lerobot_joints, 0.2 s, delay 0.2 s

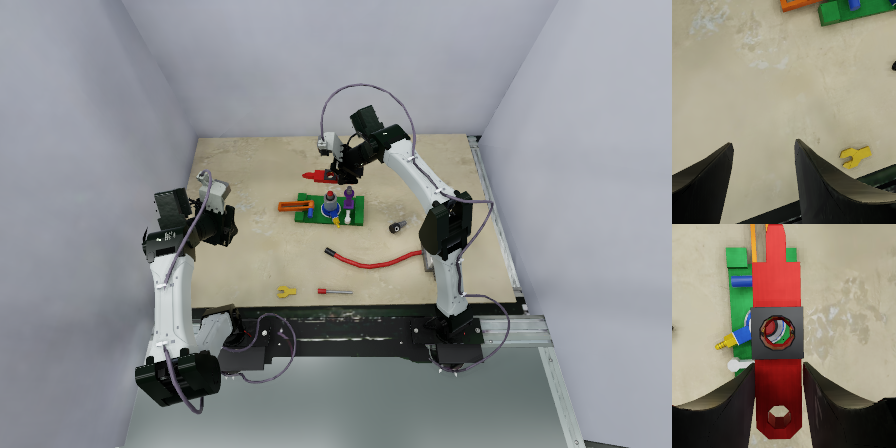R joints 29 124 123 -58 -32 -49, 423 -6 197, 14 68 -72, 99 -11 10, 34. L joints 13 53 56 -52 24 24, 240 301 216, 68 -26 -69, -35 -94 1, 47. Camera -163 8 966, 48 0 -88, -1 -100 -1
{"right_j1.pos": 28.7, "right_j2.pos": 123.5, "right_j3.pos": 123.4, "right_j4.pos": -58.2, "right_j5.pos": -31.5, "right_j6.pos": -49.1, "right_grip.pos": 39, "left_j1.pos": 12.9, "left_j2.pos": 52.7, "left_j3.pos": 56.5, "left_j4.pos": -52.3, "left_j5.pos": 23.9, "left_j6.pos": 23.7, "left_grip.pos": 54}

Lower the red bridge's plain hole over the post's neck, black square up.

{"right_j1.pos": 28.1, "right_j2.pos": 123.8, "right_j3.pos": 121.2, "right_j4.pos": -57.3, "right_j5.pos": -35.7, "right_j6.pos": -49.0, "right_grip.pos": 23, "left_j1.pos": 13.1, "left_j2.pos": 52.6, "left_j3.pos": 56.7, "left_j4.pos": -52.7, "left_j5.pos": 23.5, "left_j6.pos": 24.0, "left_grip.pos": 53}
